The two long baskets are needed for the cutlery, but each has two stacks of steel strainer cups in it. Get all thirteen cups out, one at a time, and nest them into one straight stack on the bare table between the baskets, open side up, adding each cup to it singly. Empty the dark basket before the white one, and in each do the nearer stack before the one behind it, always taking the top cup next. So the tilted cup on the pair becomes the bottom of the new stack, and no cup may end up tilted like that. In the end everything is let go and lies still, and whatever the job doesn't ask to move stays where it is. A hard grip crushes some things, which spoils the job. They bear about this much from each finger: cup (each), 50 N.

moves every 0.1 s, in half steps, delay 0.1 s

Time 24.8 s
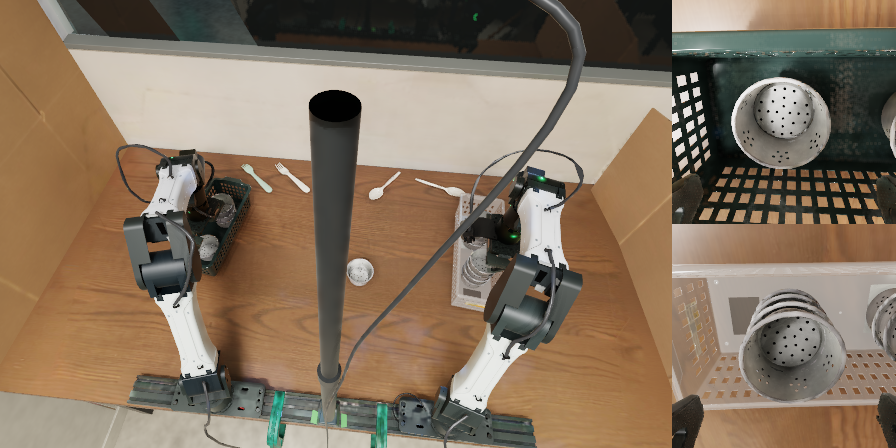C556 R600698357500600501521499598092 L414712378490599497524505597091

L477466497507500507500
L480470497506500506500
L487482499503500506500
L494492500
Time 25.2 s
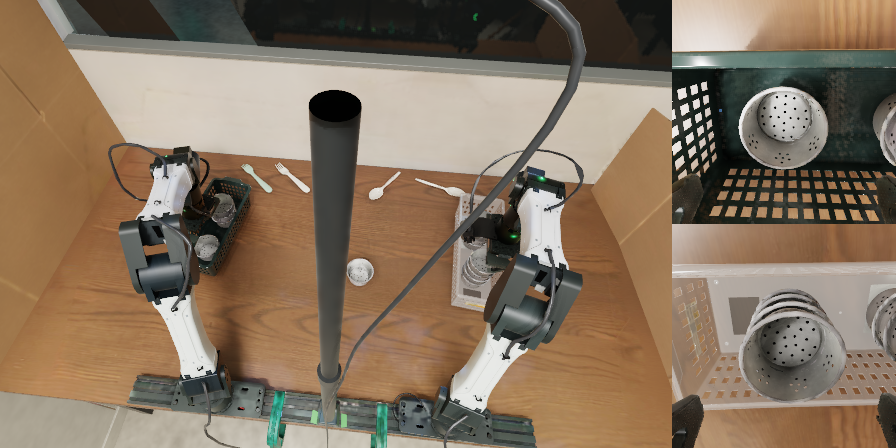C556 R600698357500600501521499598092 L412708378488599501524502597091

hold
hold
hold
hold
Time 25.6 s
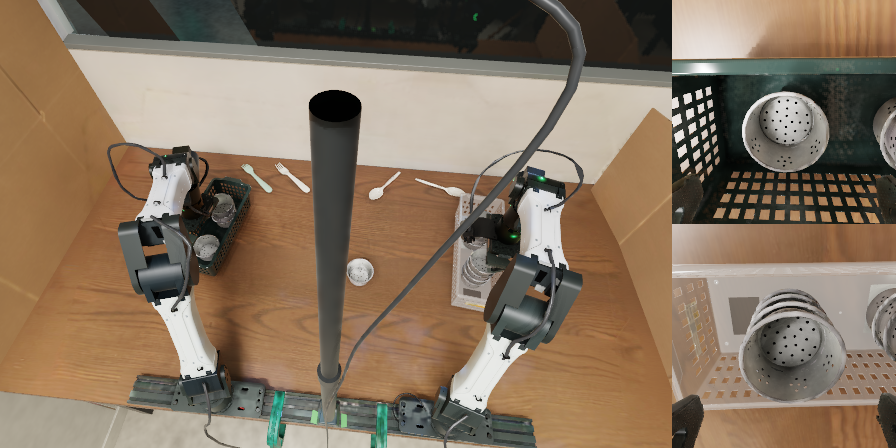C556 R600698357500600501521499598092 L411707378487599501524502597091

hold
hold
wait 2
L501512499
L501522496
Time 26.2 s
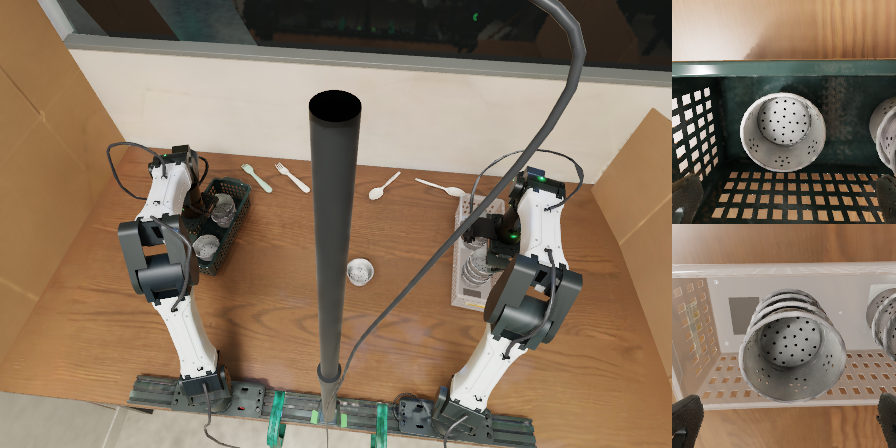C556 R600698357500600501521499598092 L411707379486599501524502597091

L501542493
L501562487
L501572482
L501574479494500497500
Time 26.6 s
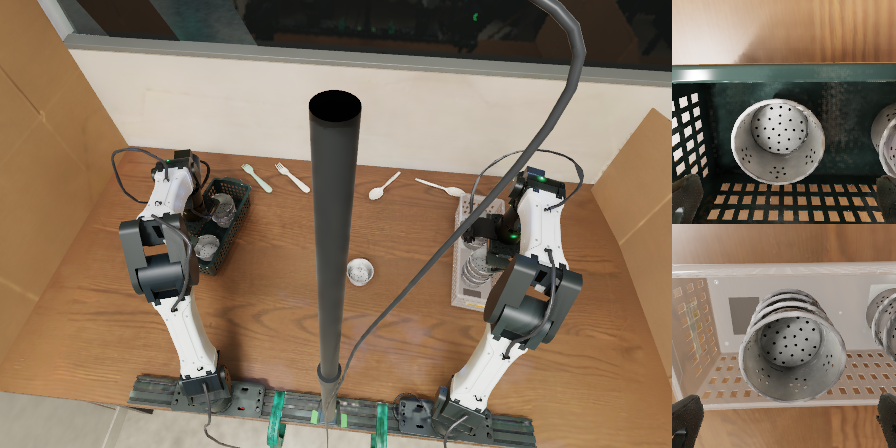C556 R600698357500600501521499598092 L411713379486599503524500597091

L503572480494498497500
L501572482493498499500
L501564482493498499500
L501558482491498497500
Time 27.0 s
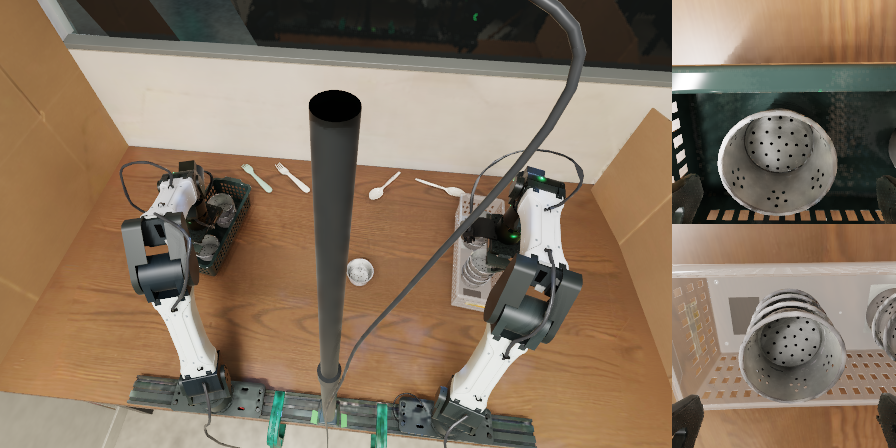C556 R600698357500600501521499598092 L411720379486599505524498597091

L503550480489498497500
L501544482489498497500
L501542482489498497500
L501542482489498497500
L501542482489498497500
L501542482489498497500
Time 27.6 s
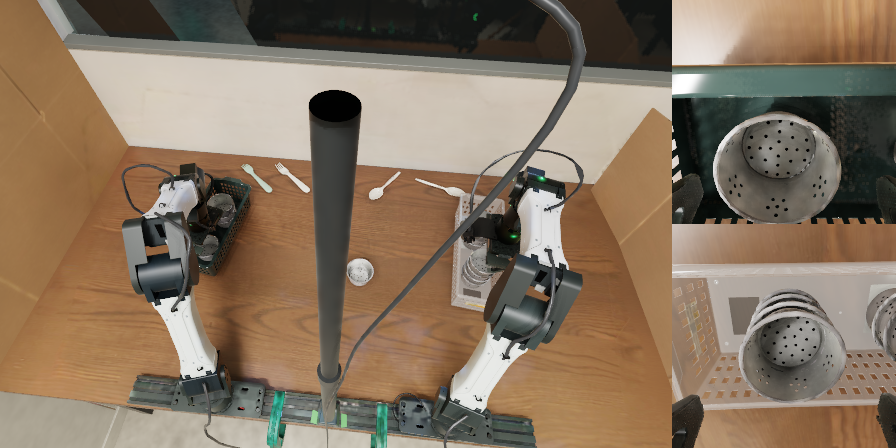C556 R600698357500600501521499598092 L411722378486599504524499597091

L501536484491498497500
L501520490
L499506496
hold
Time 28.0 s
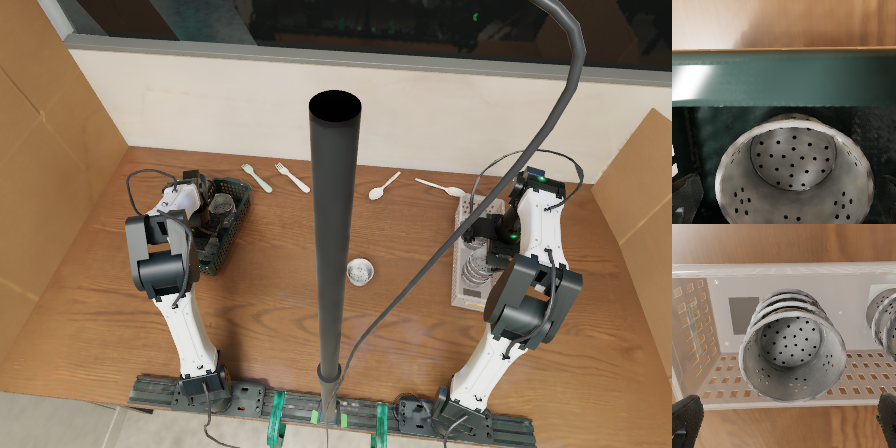C556 R600698357500600501521499598092 L411726376487599500524503597091

hold
hold
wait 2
L501502501500500500495
L501504501500500500495
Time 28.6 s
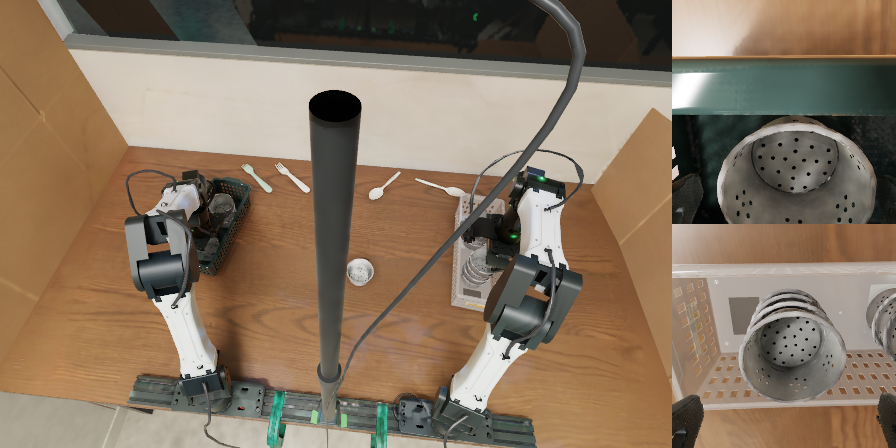C556 R600698357500600501521499598092 L411726376487599500523503597090

L501504501500500500492
L501504499500500500492
L501504499500502500492
L501502499499502499492
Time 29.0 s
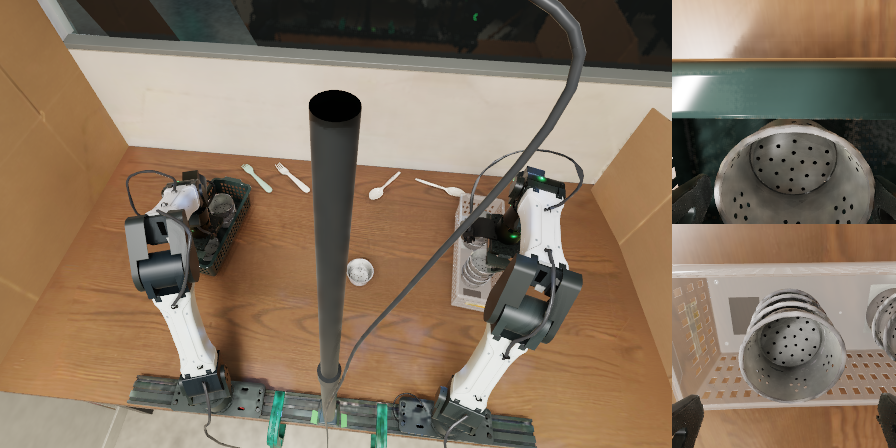C556 R600698357500600501521499598092 L411727376487599501523502597080

L503500500500502500492
L501500501500500500492
L501500501500500500492
L501500501500500500495
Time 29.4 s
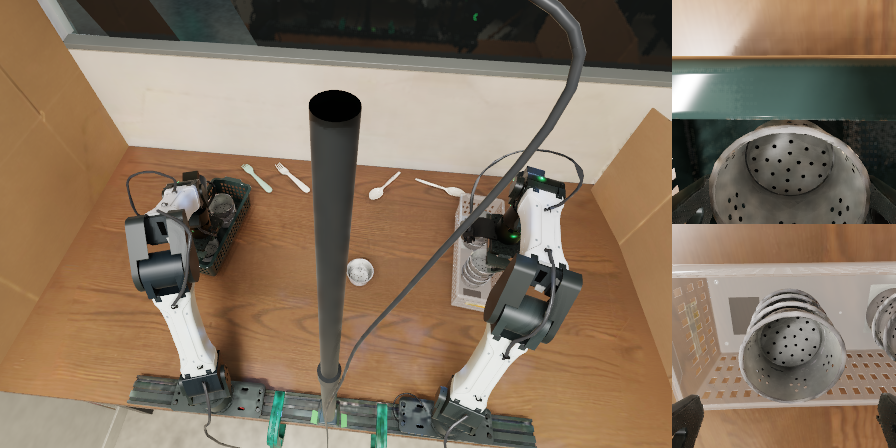C556 R600698357500600501521499598092 L411727376487599501523502597074

L497466514507502501495
L493434527511502503506
L495394531514500503500
L495366531514500503500
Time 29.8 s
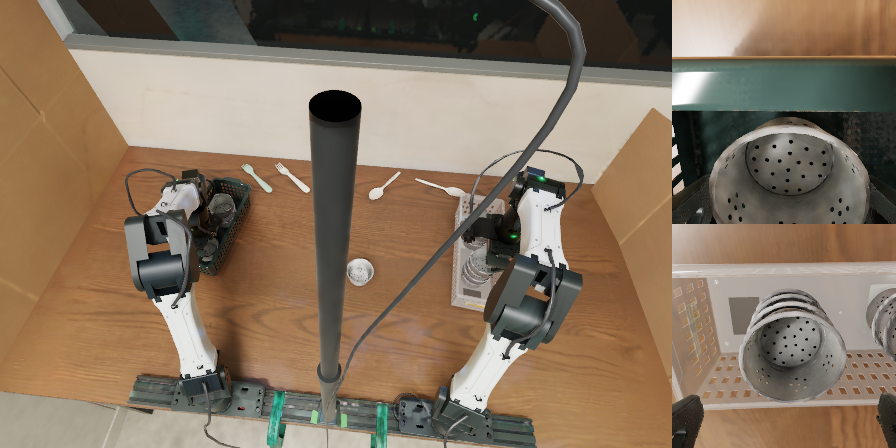C556 R600698357500600501521499598092 L411723377487599500523503597074

L506342525514508503500
L516324527516516504500
L562352536517536503500
L604390546517552503500
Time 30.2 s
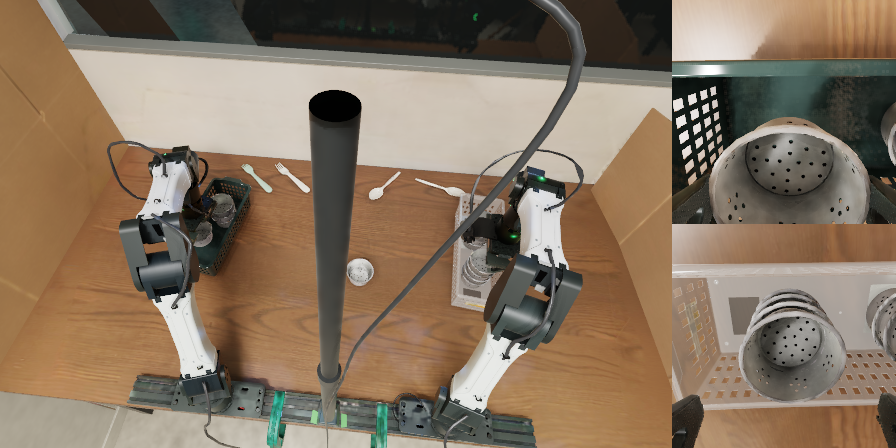C556 R600698357500600501521499598092 L412702379487599500527503596074

L647440538511570500500
L660468531507578499500
L661480519506584497500
L663484512506588497500
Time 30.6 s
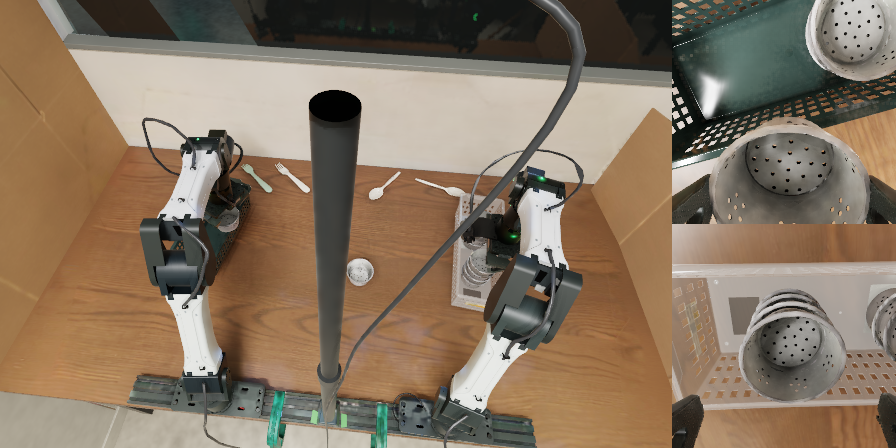C556 R600698357500600501521499598092 L436699384488599505561503579074

L666484506506592497500
L668486497506596497500
L668490489507598496500
L668496483507598496500
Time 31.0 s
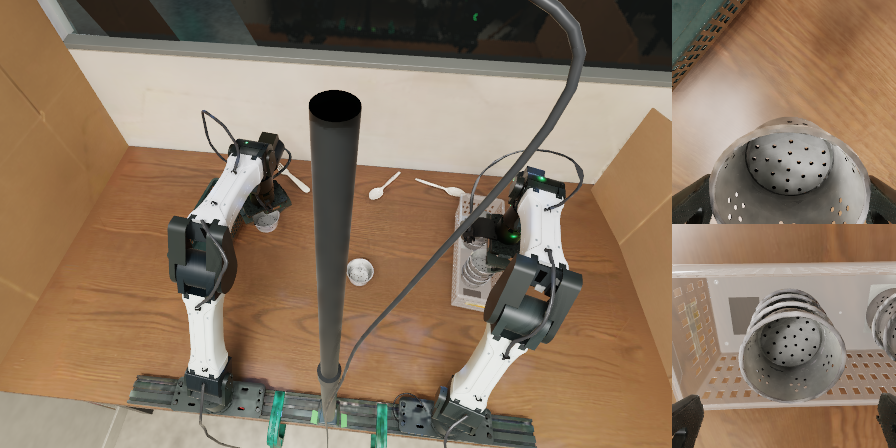C556 R600698357500600501521499598092 L463699385493599512591501542074

L665508469504594496500
L665520458503590497500
L662530444501584499500
L658538431499578499500
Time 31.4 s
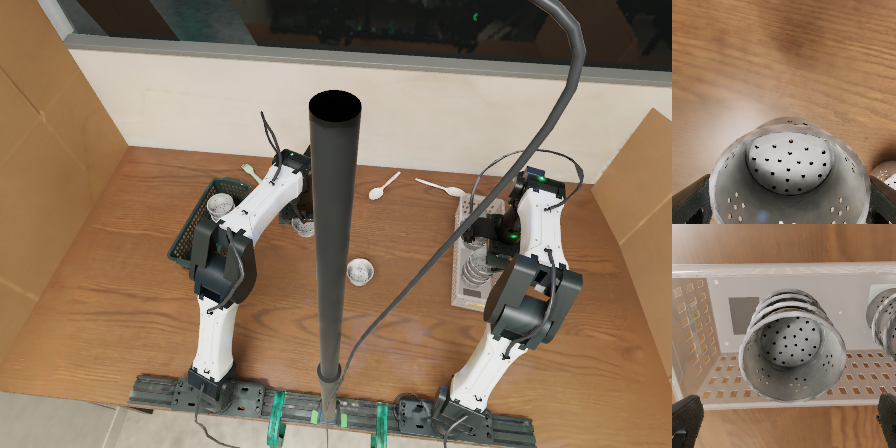C556 R600698357500600501521499598092 L491701380501599517600499497074

L648540421497562500500
L638542417499548499500
L610548423499530499500
L586552433499516499500
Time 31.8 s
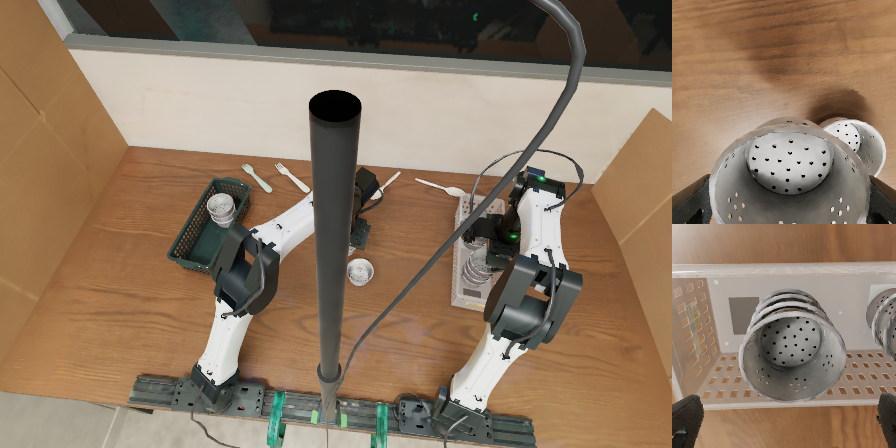C556 R600698357500600501521499598092 L514708368506599516594499467074

L551548452
L531542466
L517524480
L513510487
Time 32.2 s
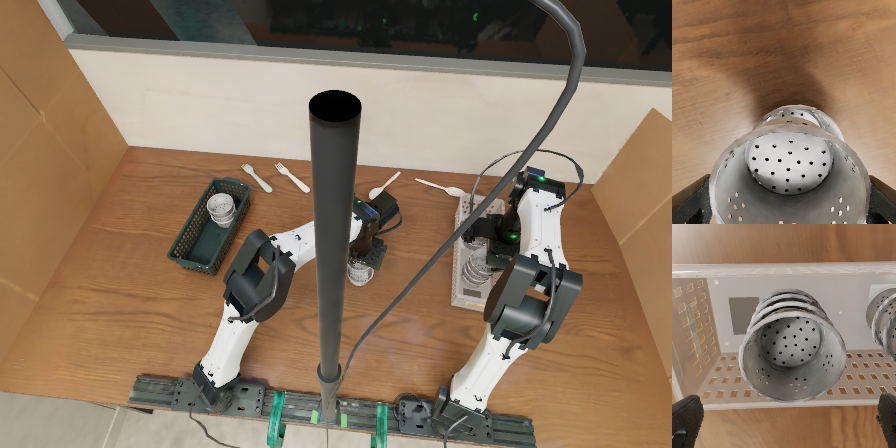C556 R600698357500600501521499598092 L520715363506599515594499465074

L511504491
L511502491
L511502491
L510502490
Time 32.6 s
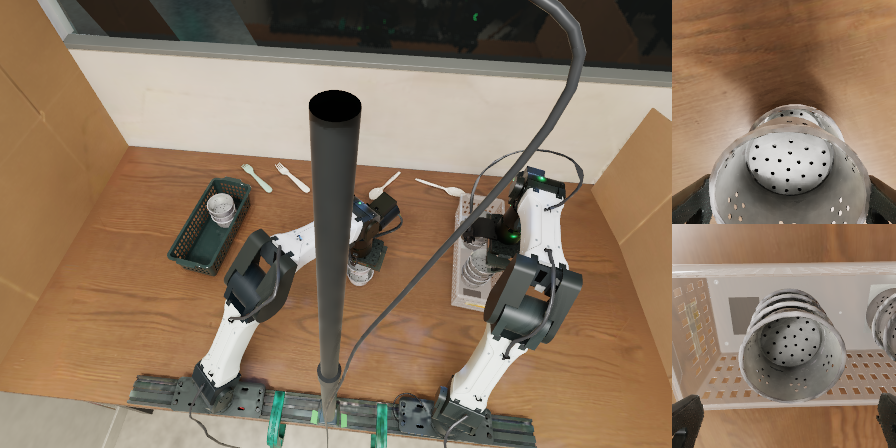C556 R600698357500600501521499598092 L520715363507599515594499466074

L508502491
L506502494
hold
hold
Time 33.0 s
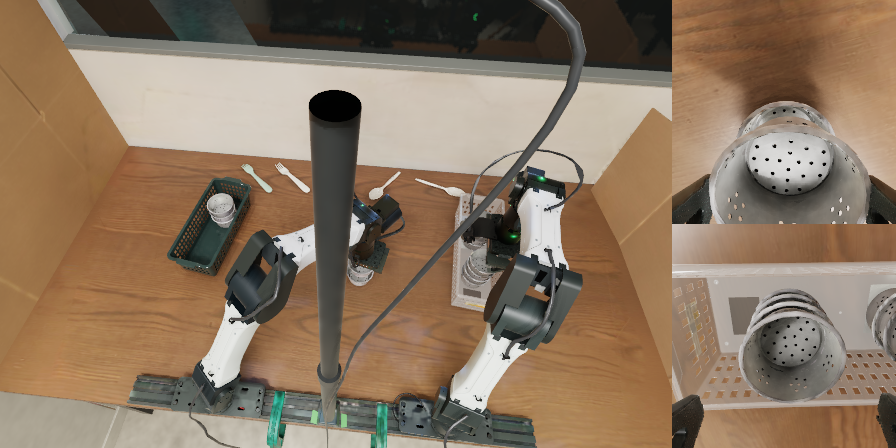C556 R600698357500600501521499598092 L521715361507599515594499465074

hold
L500506500
L500512500499500501500
L499514499
L497516497497500503500
L497516497497500503500
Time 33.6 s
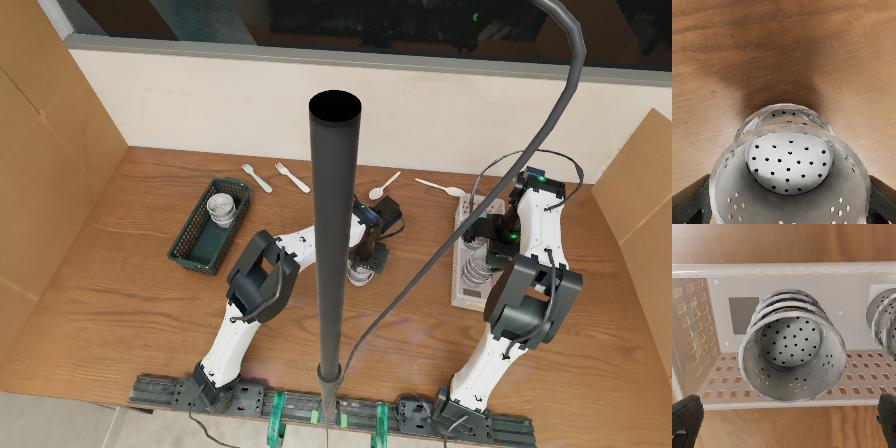C556 R600698357500600501521499598092 L521717362506599514594499465074

L497514497
L497516497496500504500
L497516497
L497514497
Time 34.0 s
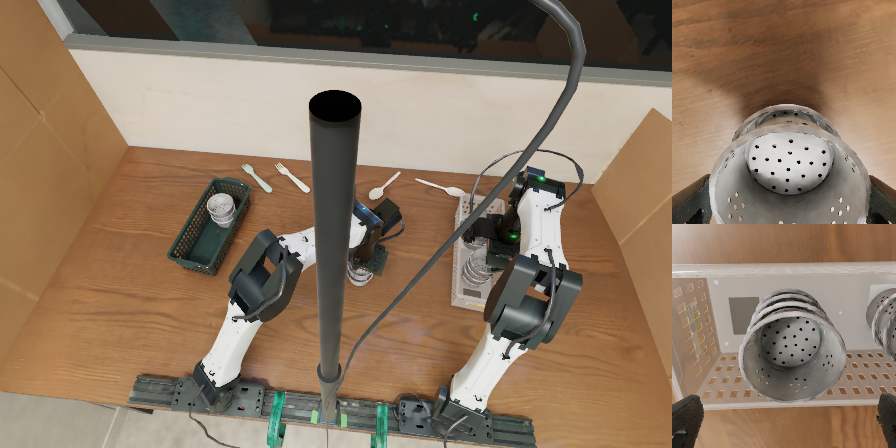C556 R600698357500600501521499598092 L521720361504599512594500465074

L497510497497500503500
L497512497
L497514497496500504500
L497516497
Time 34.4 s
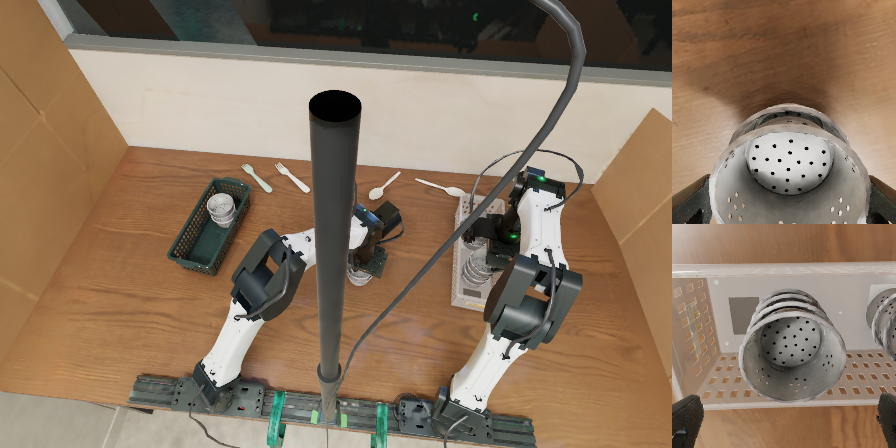C556 R600698357500600501521499598092 L521722361503599511594501465074

L497518497496500504500
L497522497494500506500
L500500500500500500500
hold
hold
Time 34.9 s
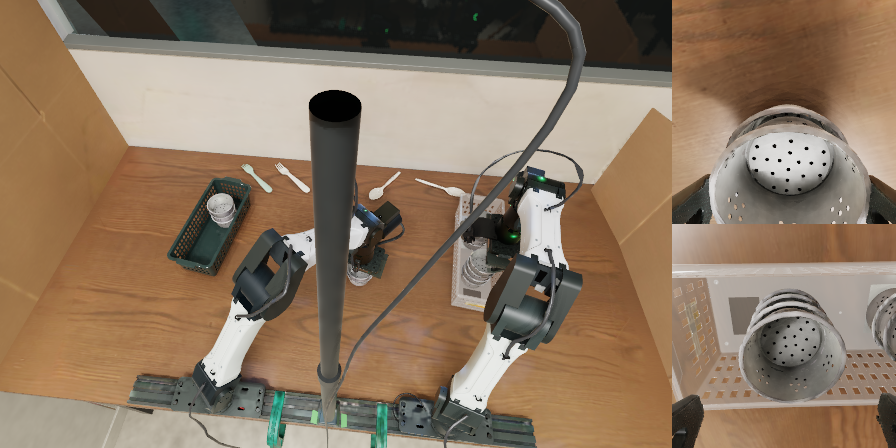C556 R600698357500600501521499598092 L521722361503599511594501465074

hold
L499502499500500500518
L499502499500500500518
L499500499500500500511
L501496501
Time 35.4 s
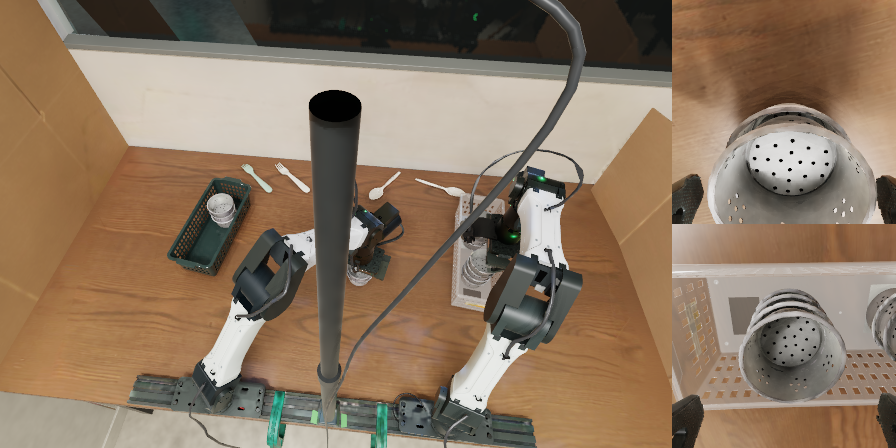C556 R600698357500600501521499598092 L521723361503599511594501465091

L509470508504500496500
L517442517507500493500
L517414517508500491500
L519394518508500491500
L493386535507490493500
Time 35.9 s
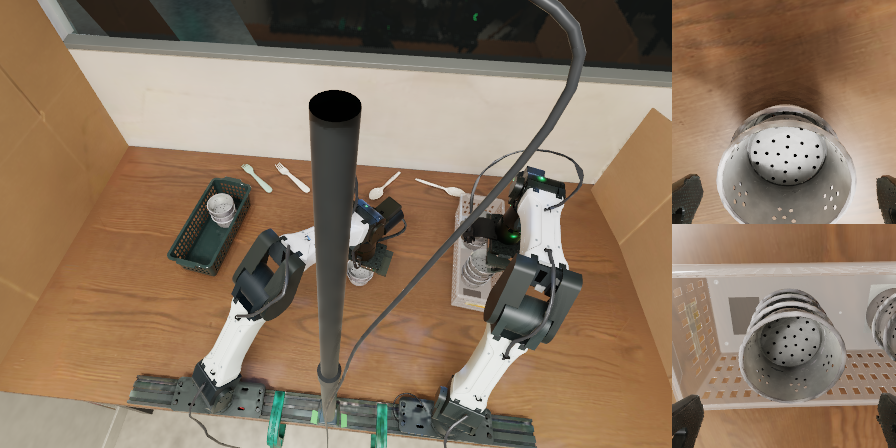C556 R600698357500600501521499598092 L522716361503599511594501465091

L476380561511482491500
L441410594510468493500
L403446621508456497500
L374480628507446501500
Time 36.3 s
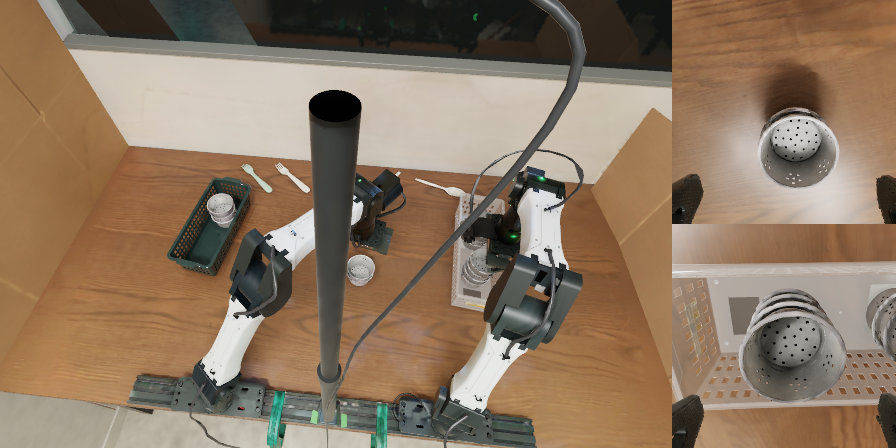C556 R600698357500600501521499598092 L516700372506599516597498477091

L364494621506442506500
L358490610507440504500
L354482606510436504500
L344476599511432503500
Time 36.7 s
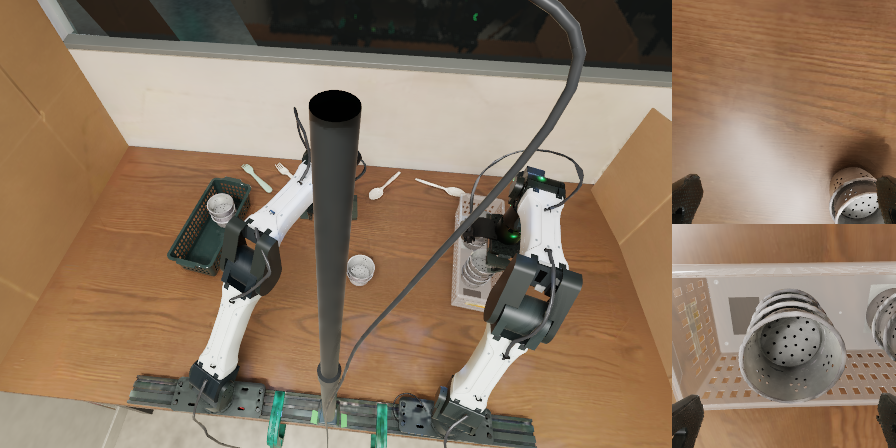C556 R600698357500600501521499598092 L493700390498598517600500509091

L339474595513432504500
L332474585516432501500
L325474578518434501500
L318476559518438501500
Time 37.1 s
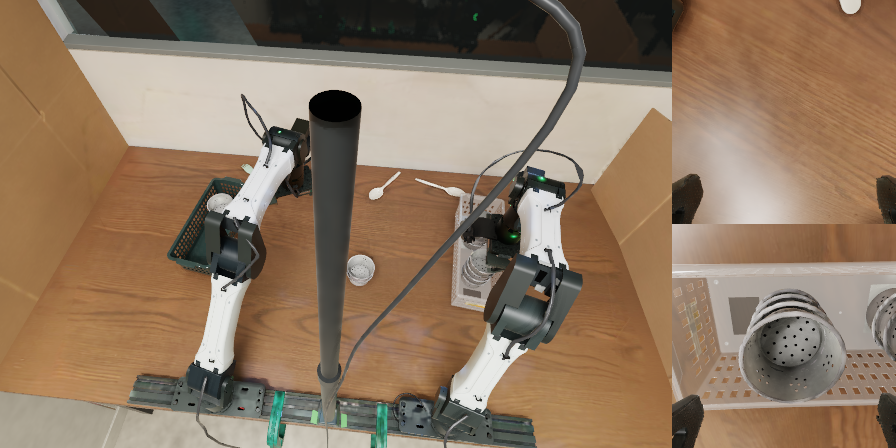C556 R600698357500600501521499598092 L467698403491597521590499543091

L314478552518442501500
L315488528510450504500
L315496508501456504500
L346514500499470504500
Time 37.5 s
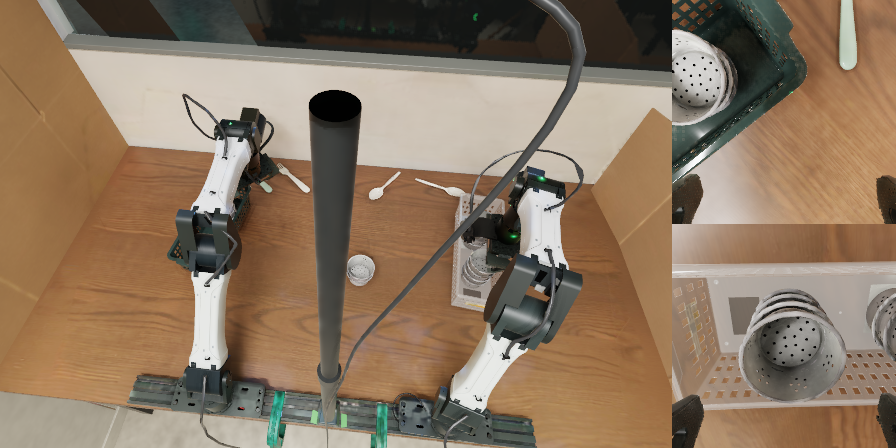C556 R600698357500600501521499598092 L437696409485596523574496567091

L374530497496484501500
L417538494494494503500
L445536491493502501500
L469520492494504500500
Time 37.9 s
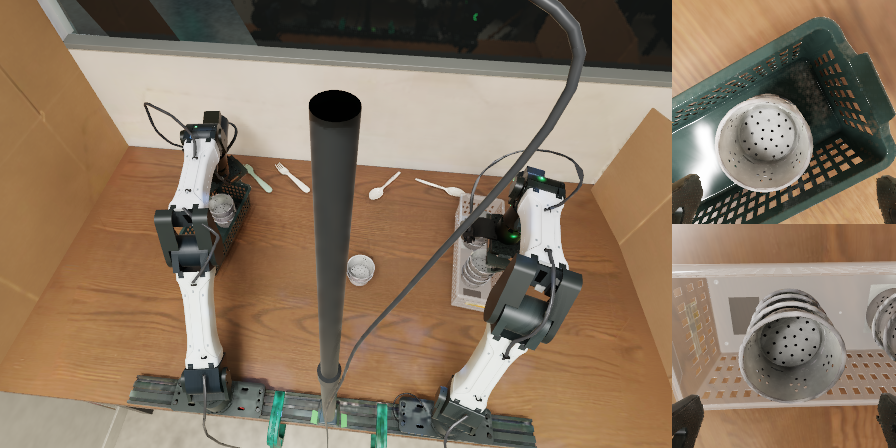C556 R600698357500600501521499598092 L422702408482596519568498574091

L480504494
L484498499
L486498497
L484498499
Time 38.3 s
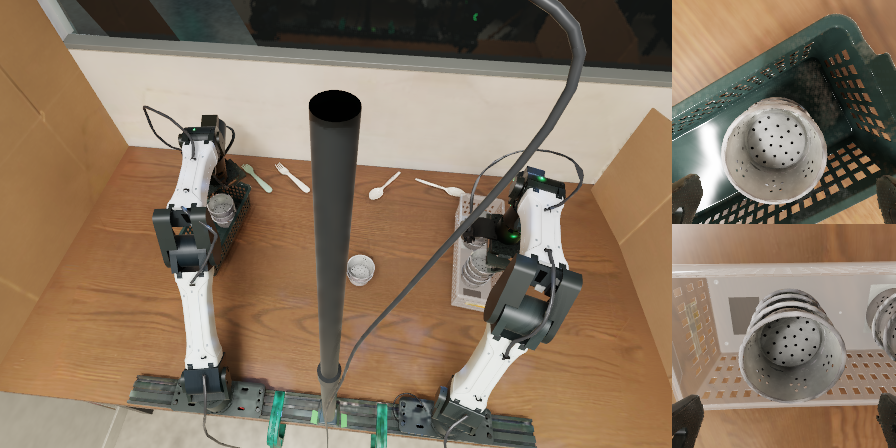C556 R600698357500600501521499598092 L421703408482597519569499573091

L486498497
L487498499
L493498499
hold
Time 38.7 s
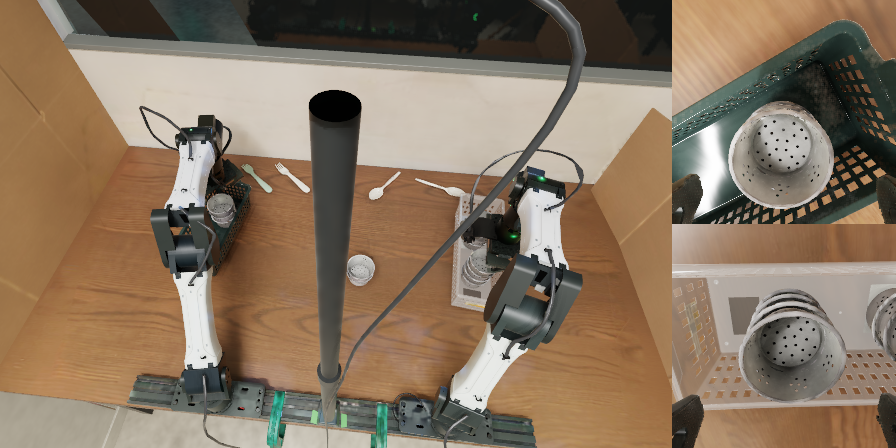C556 R600698357500600501521499598092 L419703408483597518569499573091

hold
hold
L499512499499500499500
L499526496496500499500
L497548492490502496500
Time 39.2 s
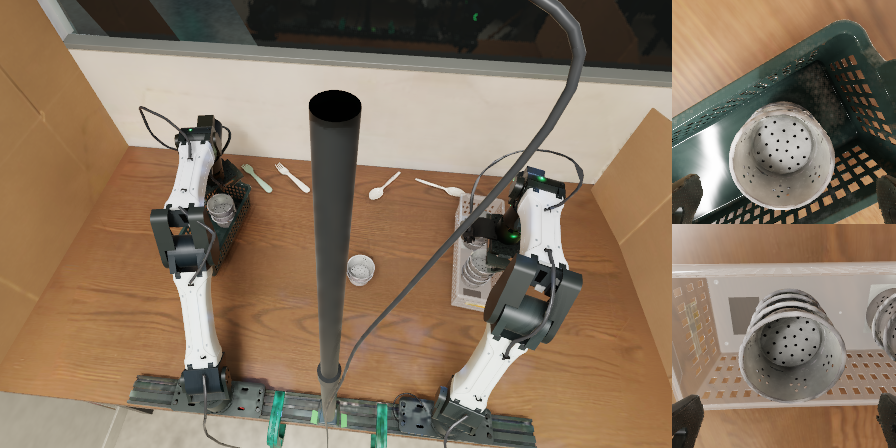C556 R600698357500600501521499598092 L419705408483597518569499572091

L497564489486502494500
L497562494489500494500
L500558494491500497500
L501538496
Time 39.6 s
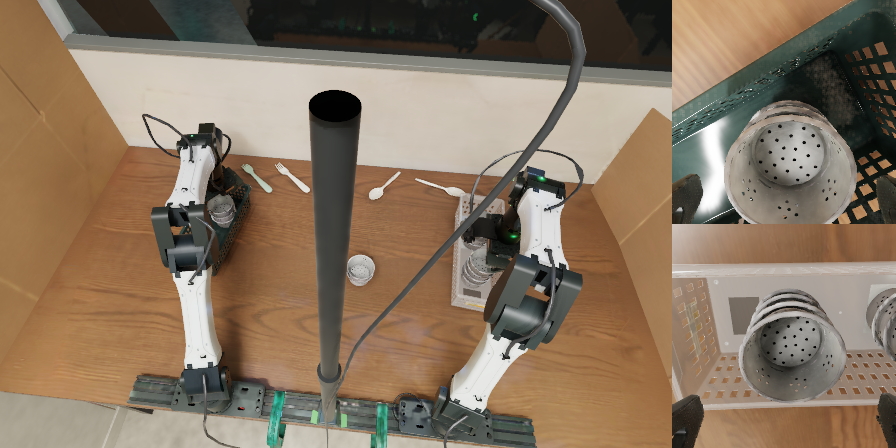C556 R600698357500600501521499598092 L419712407485598513569500572091

L501520496
L501510499
L500508500
L500508500
